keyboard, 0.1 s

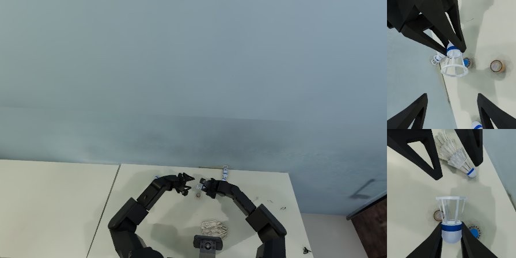R 75 1143 564, -60 72 36, 34 -17 92, 21. L 0 1125 588, 84 49 25, -32 80 -50, 61. Camera 1257, 1 73 68, 100 -1 0

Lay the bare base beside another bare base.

R> d2 f1 w1 x11
